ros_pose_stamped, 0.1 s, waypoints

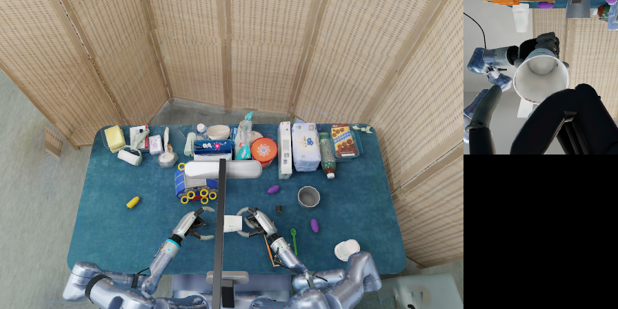R 311 -34 138, -4 100 0, 100 4 0, 56, tips -11 85 129, -21 135 146, -32 79 99, -43 85 79, -59 88 69. L 306 74 135, 4 -100 -1, 100 4 0, 90, tips 18 73 138, 29 154 143, 27 81 76, 46 85 70, 60 86 57. Camera 16 -24 1303, 45 2 -89, 3 -100 -1
right_pose: {position: {x: 0.3107, y: -0.0340, z: 0.1380}, orientation: {x: -0.490, y: -0.509, z: -0.492, w: 0.508}}
right_gripper: {position: 0.0557}
right_thumb: {thumb_x: -0.0108, thumb_y: 0.0847, thumb_z: 0.1285}
right_index: {index_x: -0.0215, index_y: 0.1348, index_z: 0.1461}
right_middle: {middle_x: -0.0318, middle_y: 0.0794, middle_z: 0.0992}
right_ring: {ring_x: -0.0430, ring_y: 0.0849, ring_z: 0.0786}
right_little: {little_x: -0.0594, little_y: 0.0879, little_z: 0.0686}
left_pose: {position: {x: 0.3057, y: 0.0741, z: 0.1355}, orientation: {x: 0.493, y: 0.511, z: -0.489, w: 0.507}}
left_gripper: {position: 0.0902}
left_thumb: {thumb_x: 0.0185, thumb_y: 0.0731, thumb_z: 0.1379}
left_index: {index_x: 0.0294, index_y: 0.1537, index_z: 0.1435}
left_middle: {middle_x: 0.0273, middle_y: 0.0810, middle_z: 0.0757}
left_ring: {ring_x: 0.0457, ring_y: 0.0853, ring_z: 0.0700}
left_little: {little_x: 0.0604, little_y: 0.0857, little_z: 0.0574}

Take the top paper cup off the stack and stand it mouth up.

right_pose: {position: {x: 0.3099, y: -0.0346, z: 0.1380}, orientation: {x: -0.489, y: -0.508, z: -0.493, w: 0.510}}
right_gripper: {position: 0.0528}
left_pose: {position: {x: 0.3053, y: 0.0563, z: 0.1377}, orientation: {x: 0.491, y: 0.506, z: -0.494, w: 0.509}}
left_gripper: {position: 0.0884}
left_thumb: {thumb_x: 0.0185, thumb_y: 0.0729, thumb_z: 0.1380}
left_index: {index_x: 0.0294, index_y: 0.1538, index_z: 0.1434}
